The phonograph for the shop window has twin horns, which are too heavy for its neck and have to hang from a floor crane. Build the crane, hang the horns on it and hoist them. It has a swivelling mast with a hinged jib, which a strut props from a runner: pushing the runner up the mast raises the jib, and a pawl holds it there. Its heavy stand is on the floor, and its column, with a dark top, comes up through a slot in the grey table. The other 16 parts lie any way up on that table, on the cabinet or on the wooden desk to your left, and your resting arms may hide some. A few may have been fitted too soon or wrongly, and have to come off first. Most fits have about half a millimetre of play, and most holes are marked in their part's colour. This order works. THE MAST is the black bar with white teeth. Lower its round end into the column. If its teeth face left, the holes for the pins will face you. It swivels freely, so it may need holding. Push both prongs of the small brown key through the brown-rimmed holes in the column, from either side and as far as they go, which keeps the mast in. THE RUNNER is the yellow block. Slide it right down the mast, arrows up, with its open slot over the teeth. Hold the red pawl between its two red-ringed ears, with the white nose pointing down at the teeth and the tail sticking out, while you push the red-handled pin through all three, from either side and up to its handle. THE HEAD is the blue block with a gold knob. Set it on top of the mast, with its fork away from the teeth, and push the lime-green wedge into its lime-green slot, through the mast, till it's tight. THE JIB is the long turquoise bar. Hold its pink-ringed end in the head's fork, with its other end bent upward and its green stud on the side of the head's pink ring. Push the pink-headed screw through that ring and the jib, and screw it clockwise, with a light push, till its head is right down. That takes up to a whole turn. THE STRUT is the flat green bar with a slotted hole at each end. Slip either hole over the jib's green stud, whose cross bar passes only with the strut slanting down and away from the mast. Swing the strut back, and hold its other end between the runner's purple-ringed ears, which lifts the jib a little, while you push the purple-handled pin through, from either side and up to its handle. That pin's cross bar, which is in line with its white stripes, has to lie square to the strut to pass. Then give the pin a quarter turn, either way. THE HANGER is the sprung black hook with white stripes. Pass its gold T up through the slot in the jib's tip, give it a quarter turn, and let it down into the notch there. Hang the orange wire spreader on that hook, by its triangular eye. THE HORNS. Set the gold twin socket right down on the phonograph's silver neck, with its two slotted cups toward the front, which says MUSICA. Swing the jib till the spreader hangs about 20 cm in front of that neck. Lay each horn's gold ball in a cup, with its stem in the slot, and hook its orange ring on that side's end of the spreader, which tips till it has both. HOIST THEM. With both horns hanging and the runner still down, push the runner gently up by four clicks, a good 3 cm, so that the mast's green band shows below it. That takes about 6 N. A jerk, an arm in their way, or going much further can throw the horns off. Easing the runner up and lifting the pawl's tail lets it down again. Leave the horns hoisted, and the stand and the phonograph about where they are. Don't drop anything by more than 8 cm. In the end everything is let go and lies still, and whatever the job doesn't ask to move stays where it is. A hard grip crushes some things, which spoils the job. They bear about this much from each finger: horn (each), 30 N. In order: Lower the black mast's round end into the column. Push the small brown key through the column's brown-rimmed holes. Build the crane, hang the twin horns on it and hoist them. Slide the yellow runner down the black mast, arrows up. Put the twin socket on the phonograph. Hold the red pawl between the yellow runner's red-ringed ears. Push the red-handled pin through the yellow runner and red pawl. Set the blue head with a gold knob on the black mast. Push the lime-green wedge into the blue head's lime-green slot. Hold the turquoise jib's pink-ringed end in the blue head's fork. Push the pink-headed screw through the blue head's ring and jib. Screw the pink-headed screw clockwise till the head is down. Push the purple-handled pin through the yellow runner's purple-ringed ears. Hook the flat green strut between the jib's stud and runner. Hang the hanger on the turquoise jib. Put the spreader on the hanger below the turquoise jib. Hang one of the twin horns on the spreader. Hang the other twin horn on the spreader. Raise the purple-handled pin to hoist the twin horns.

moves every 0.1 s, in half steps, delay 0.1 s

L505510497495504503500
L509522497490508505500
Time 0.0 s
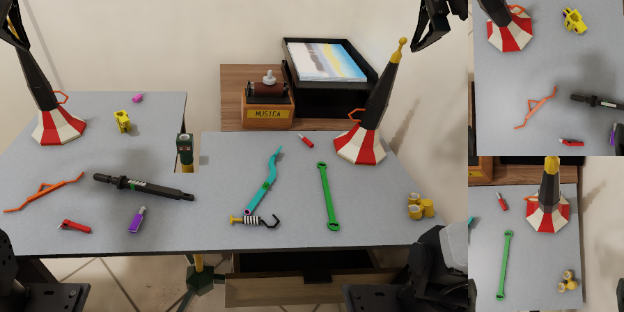C541 R581537364501587549600498501098 L404541365501589546600498500098

L524538497485518508500
L534548498480526511500
L543552496477536514460
L548554493478540518460
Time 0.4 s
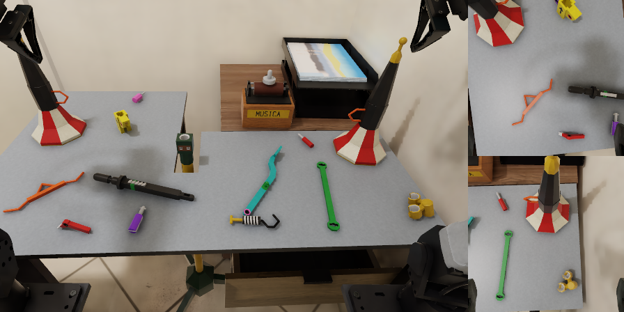C541 R581537364501587549600498501098 L409548365503593537599501489078

L549552490477544520474
L548550487479544521493
L544550486479544523500
L544548486479546523500
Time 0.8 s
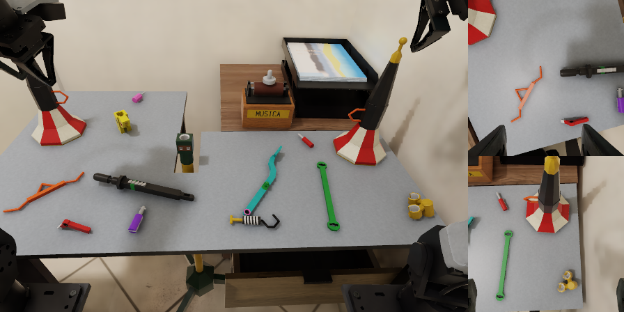C541 R581537364501587549600498501098 L419556363502597525594507466053

L542546485481546523500
L540546485481546521500
L540542485483546522500
L540542485483546522500
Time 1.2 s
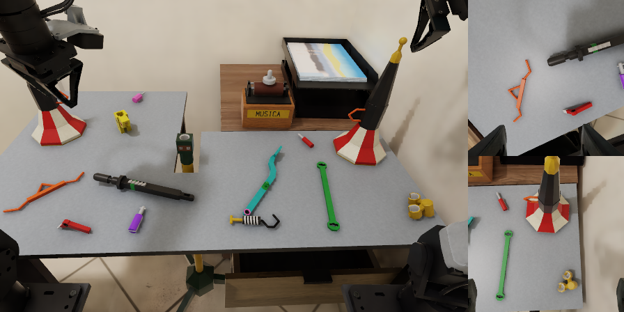C541 R581537364501587549600498501098 L426563360497599515582511444053

L539540487483548522500
L539540487482548524500
L539538489485548523500
L541538489485548523500
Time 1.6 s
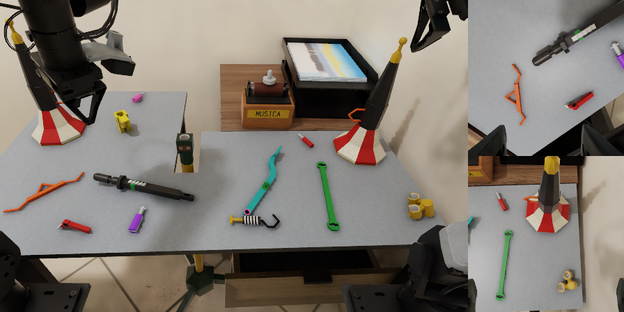C541 R581537364501587549600498501098 L435570358488599507562513423053

L542534492487548521500
L545532495487548521500
L552528499490550520500
L557524506492550519500
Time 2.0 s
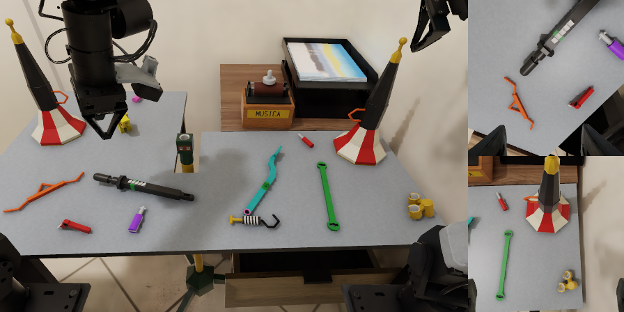C541 R581537364501587549600498501098 L442575357480598504543512410053

L562524510493550517500
L567524512494550515500
L569530508493550517500
L571534507493550517500
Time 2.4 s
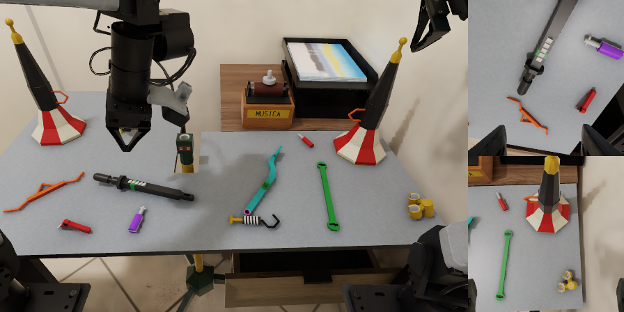C541 R581537364501587549600498501098 L454582356470596503514507401053

L566542501493550517500
L563546498493550517500
L544530500495536511500
L533532501495532509500
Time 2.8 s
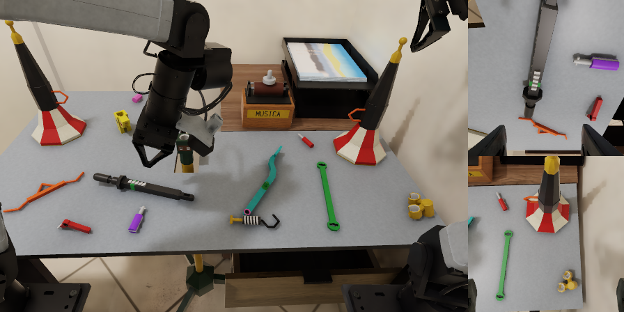C541 R581537364501587549600498501098 L461590354463593504492501400053

L527534506496528507500
L527540502496530507500
L517534499496524507500
L502528499496516507500
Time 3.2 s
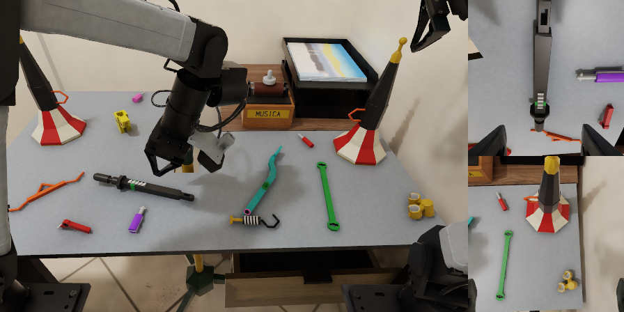C541 R581537364501587549600498501098 L465595354462592507481499402053

L493528502496508505500
L489528503497506503500
L487526502
L491524502
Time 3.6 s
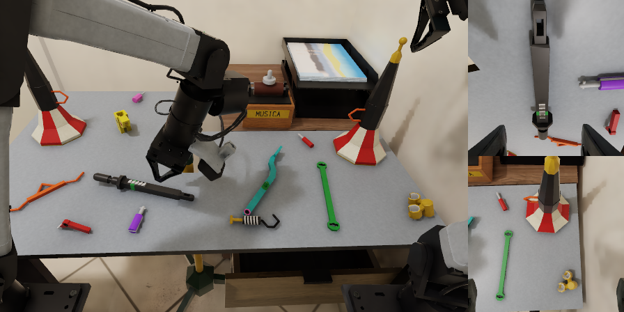C541 R581537364501587549600498501098 L464598354461592507479498402053

L493522504
L494522505500502500500
L493522504
L491516503
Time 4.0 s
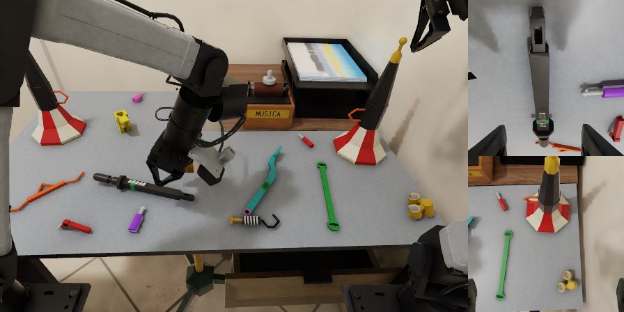C541 R581537364501587549600498501098 L464601354462592508478499402053

L493510504
L493508504
L494506505
L494506505
L494506505
L495506503
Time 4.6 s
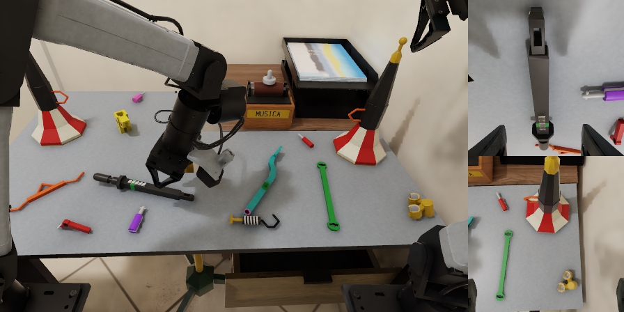C541 R581537364501587549600498501098 L464602355462592507478499402053

L496506501
L498504499
hold
hold
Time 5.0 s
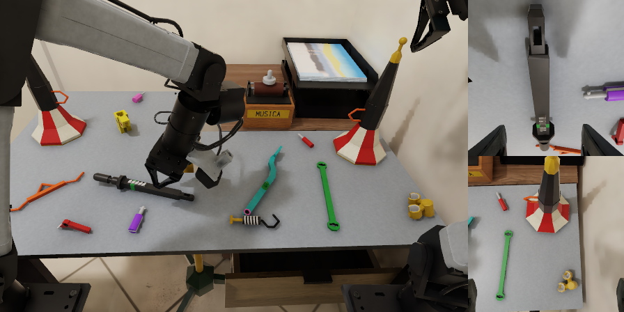C541 R581537364501587549600498501098 L463602355462592507478498403053

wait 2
L498506501
L495510503
L486526504
L480536504
L481528501
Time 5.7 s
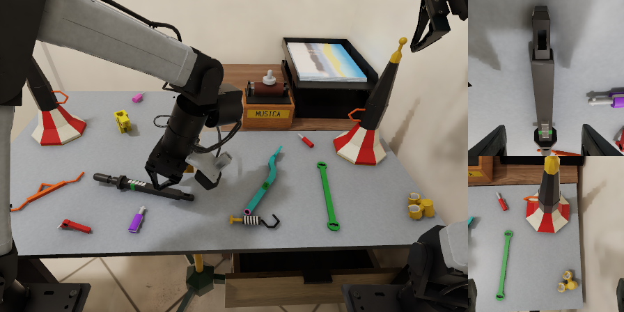C541 R581537364501587549600498501098 L462607356462592508478499402053

L483524501
L489524503
L487526502500500500500
L487522500
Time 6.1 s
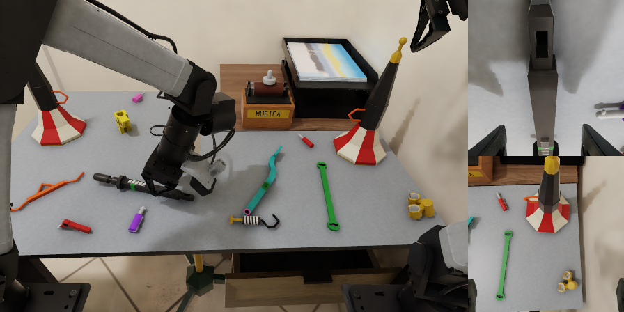C541 R581537364501587549600498501098 L460611356462592508478499402053

L489518501
L494514500
L492514500
L494514500
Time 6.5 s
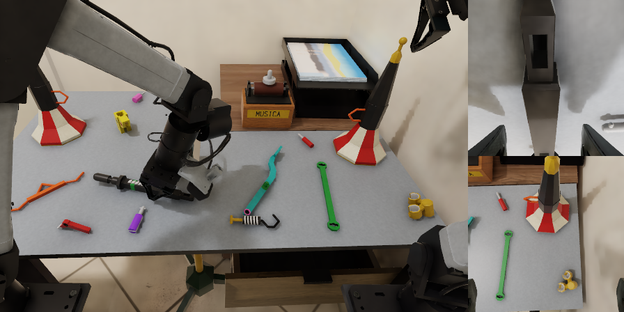C541 R581537364501587549600498501098 L458614356462592508478499402053

L491514502
L494508500
L496504499
hold
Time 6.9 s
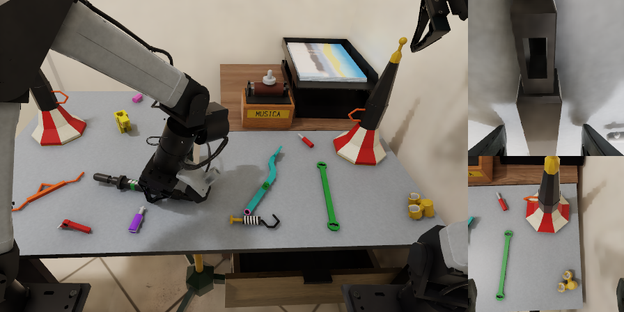C541 R581537364501587549600498501098 L457615356462592507478499402053

hold
L500500500500500500460
L500500500500500500460
L500500500500500500468
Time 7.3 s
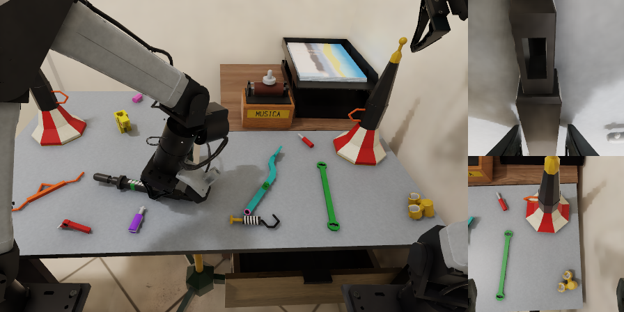C541 R581537364501587549600498501098 L457615356462592507478499402016

L500500500500500500484
L500500500500500500485
L500500500500500500485
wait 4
L505486504503500497490
L510472509506500495490
L513456512506500493490
L516440515509500492490
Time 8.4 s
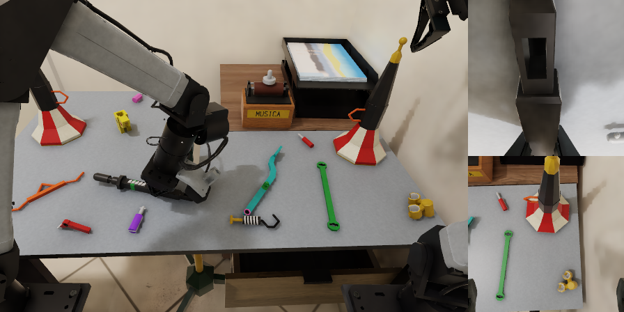C541 R581537364501587549600498501098 L457615356461592507478498402016

L528416519505492476490
L538400520501484461490
L543400523501476448490
L546412520499474441490
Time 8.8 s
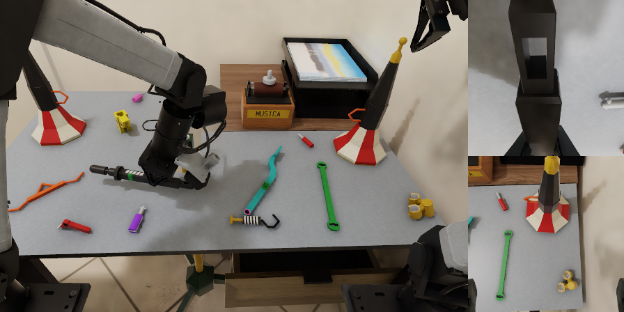C541 R581537364501587549600498501098 L459604359473596504486500401016

R473514498493504504500 L541430510495478446490
R447530495484508506500 L537440503493480452490
R429544493476514510500 L537442503495482455490
R450542491477520508500 L533446501499486462490
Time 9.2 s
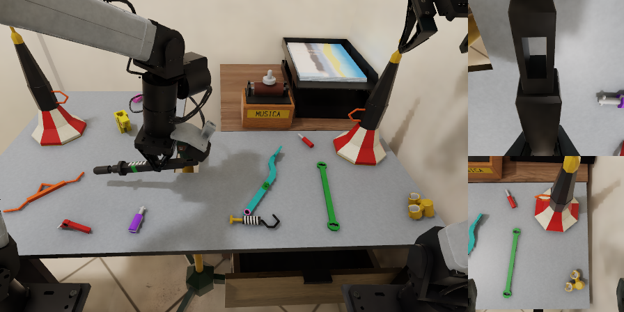C541 R572540364498589545600501504098 L461600360488599498496497400016

R451536496482522505500 L534442506501486461490
R443530496484522504500 L533438508502486459490
R429532493484520504500 L533436510500484456490
R456526495487520502500 L531442509503488463490
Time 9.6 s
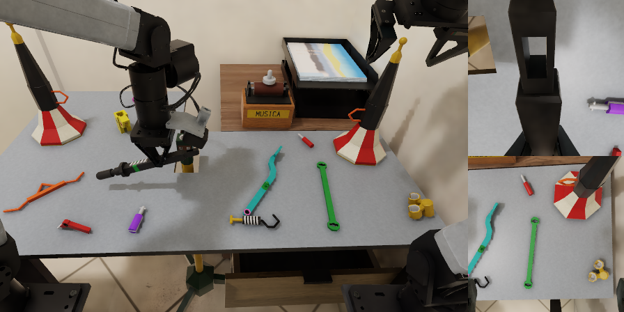C541 R561544364496593538600504501098 L462596361502600495502495400016

R455526497490518499500 L533440510503488463490
R446528500490516497500 L534436512504488459490
R429532502490512497500 L535428517505486456490
R455528503492512498500 L533434514507488462490
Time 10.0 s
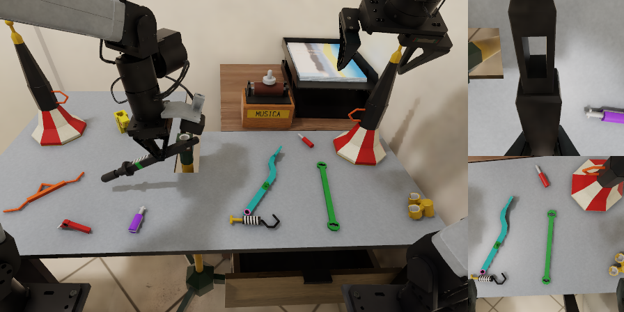C541 R550548363497594533600504498098 L463593362515599494507493400016

R455524505496510499500 L534432512507488462490
R446524507498506499500 L535428515506488460490
R427532507496502501500 L532422518507486456490
R446530507494504498500 L531428515507490462490
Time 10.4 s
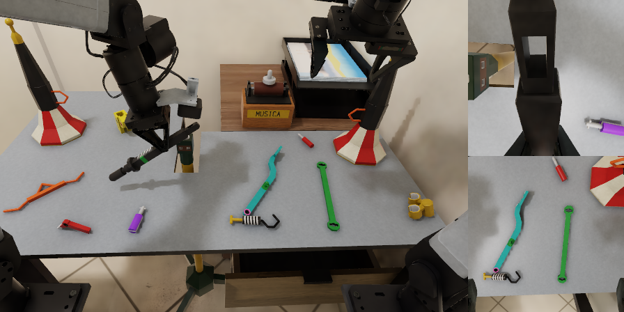C541 R538552364496595530600505500098 L465588365529596497513493401016

R445530509496500499500 L533424514508490461490
R438530511500496500500 L533420516508490459490
R425534513500492500500 L532412520509488455490
R450530508 L530420513507492462490
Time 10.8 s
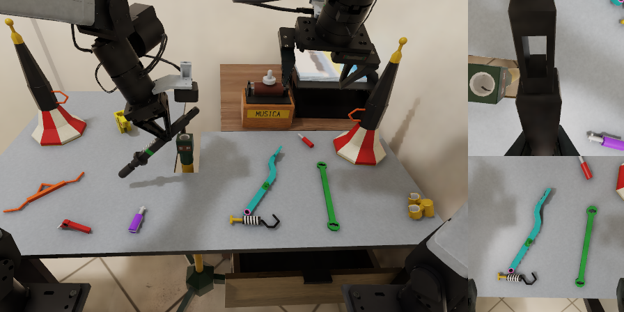C541 R527556365493595529600506505098 L467583368541591501517493402016

R449530510499494498500 L530418511508492461490
R438526513502490501500 L531414515510492459490
R423530515501484502500 L528404519512490453490
R443524510499490502500 L525416507510494461490
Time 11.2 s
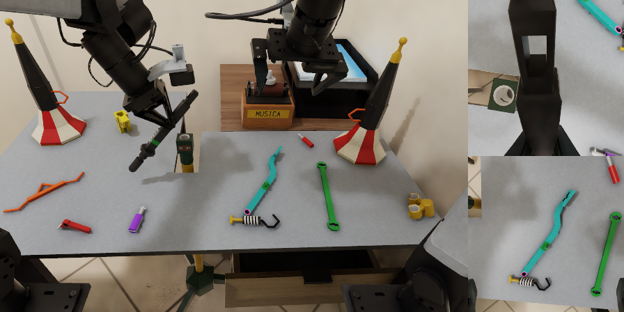C541 R517562367491596528599506513098 L469577372553584507521495402016

R442524514501488502500 L525414506508496459490
R434526518503484505500 L527412508509496457490
R428532518503480505500 L525410507509494455490
R451522510501486502500 L524400505509496450490
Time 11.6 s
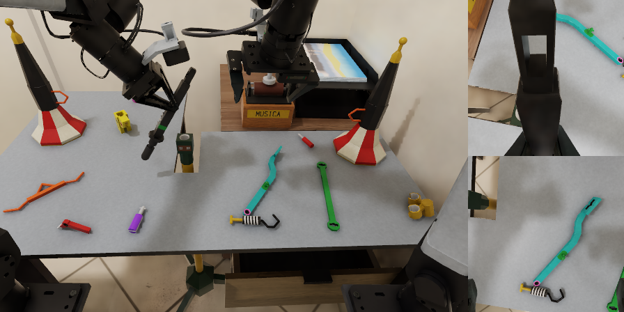C541 R509566369487595528598508518098 L470571376564576514524498403016

R474506505502492501500 L524392505508496444490
R489496503 L522386504511500441490
R490494505 L519390493509504442490
R490494505 L516408480504506453490
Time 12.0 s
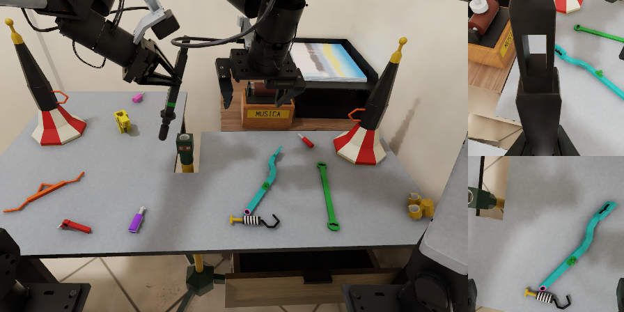C541 R507568369487595527598508521098 L472559382579557524528501404016

R490494505 L511436483502508457490
R490494505 L505458491507508456490
R493496504 L502478488501508467490
R497496503 L504488474494508479490
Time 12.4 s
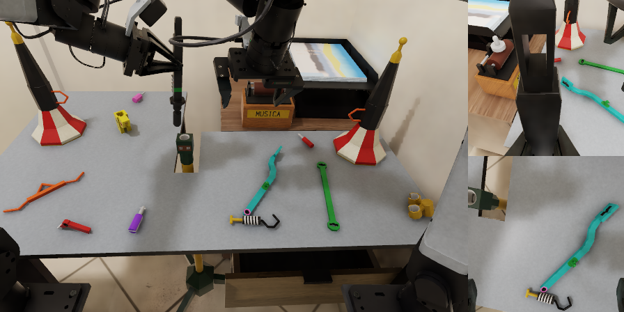C541 R505567370486595528597508522098 L472557385587541527529501404016

L509482471496510484490
L509476478500508487490
L508476479502508488490
L508478481501508490490
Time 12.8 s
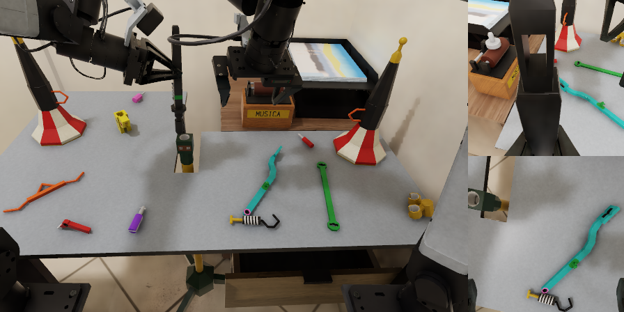C541 R505567370486595528597508522098 L472559384588540526529499404016

L506484481501508490490
L506486481501506490490
L506484481501506490490
L505478483500506492490
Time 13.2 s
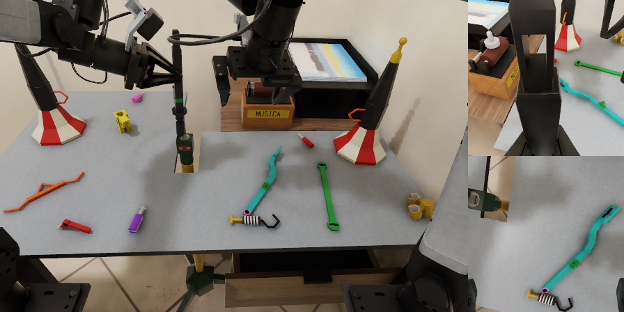C541 R505567370485595528597508522098 L472561384589539526528500404016

L505476483500506494490
L505476483500506494490
L505476483500506494490
L505476483500506494490
L505476485500506494490
L505476489502504494490
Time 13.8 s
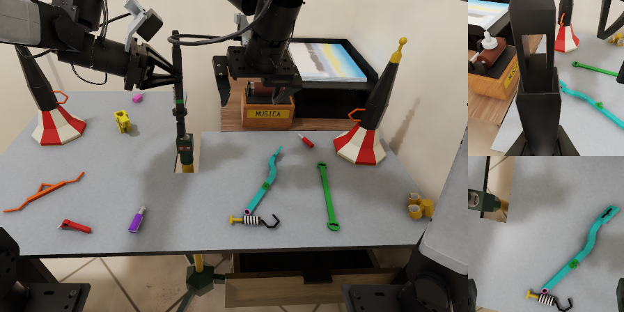C541 R505567370486595528597508522098 L473560383589538524527498404016

L504480493502504494490
L503486497
L502492501
L501494502
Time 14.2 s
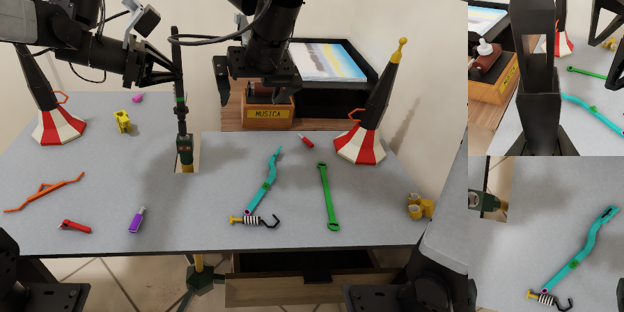C541 R505567370486595528597508522098 L473558381591536523525497403016

L501496504
L501496504
L501496504
L499496504
L501496504
L501496504
L499498504
hold
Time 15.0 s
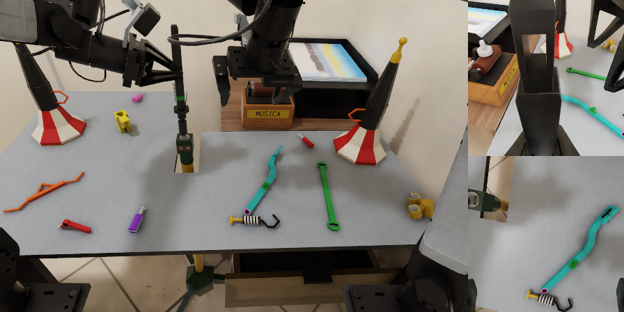C541 R505567370486595528597508522098 L473558382591536523525498403016

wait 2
L501506504504494501490
L503514505505488504490
L499518498499490502490
L493526489491494502490
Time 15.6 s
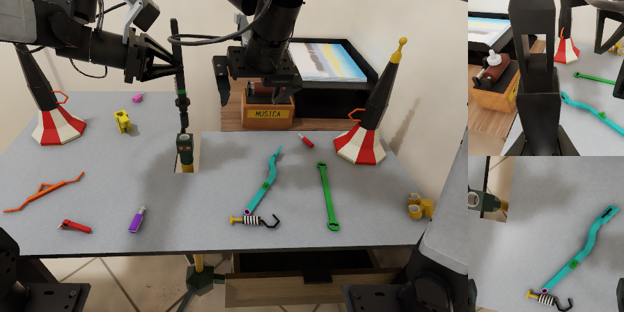C541 R505567370486595528597508522098 L473556384590533527528503404016

L495522488491496502490
L499520489493498502490
L500520487493498502490
L500520487495498503490
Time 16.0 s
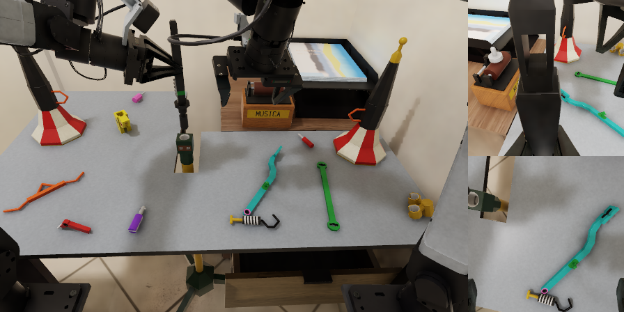C541 R505567370486595528597508522098 L473556383590533527528502404016

L500520487495498503490
L500516492
L498516499497498503490
L499518502
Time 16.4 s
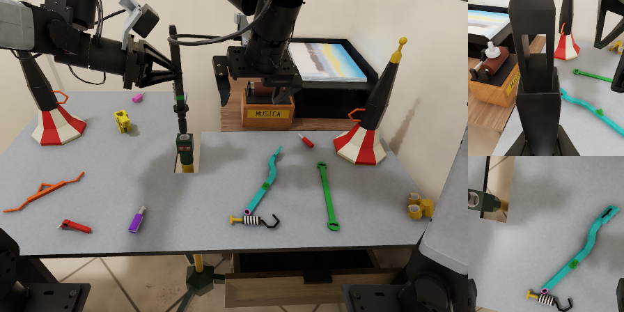C541 R505567370486595528597508522098 L472558382590534527529500404016

L501516502498500501490
L500512500
L500506500
L500506500
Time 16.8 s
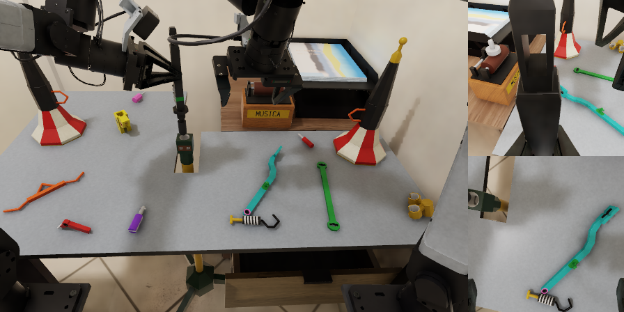C541 R505567370486595528597508522098 L472559382590535528529500404016

L500506500
L500506500
L502506501
L502504501
L501504502
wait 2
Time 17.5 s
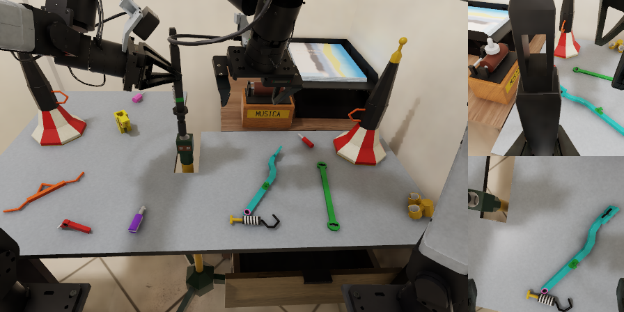C541 R505567370486595528597508522098 L472559382590535527529499404016

hold
hold
hold
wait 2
L504498495503504497490
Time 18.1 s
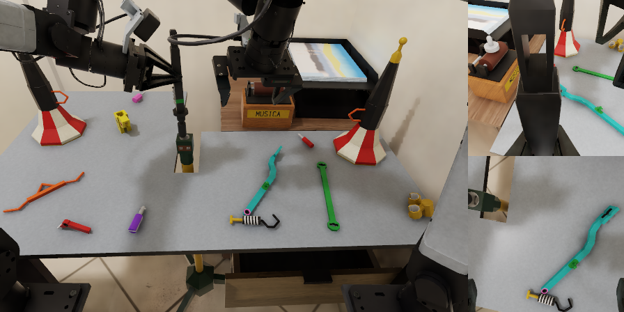C541 R505567370486595528597508522098 L472560382590535527529499404016

L507500492502508494490
L507502490502508494490
L505506491499506496490
L501508496500500500490
L500510494
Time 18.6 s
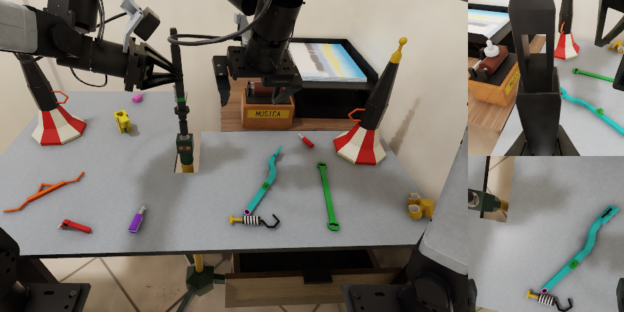C541 R505567370486595528597508522098 L473559383590534527528500404016

L500510494
L500510494
L500510494
L500510494
L499508496
L501502496
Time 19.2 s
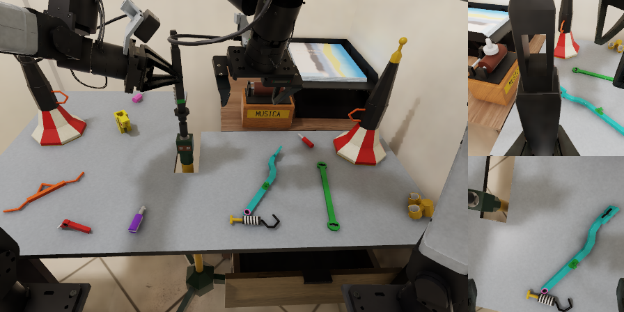C541 R505567370486595528597508522098 L473561382590534527529499404016

hold
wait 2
L501502498
L502508499
L501508498
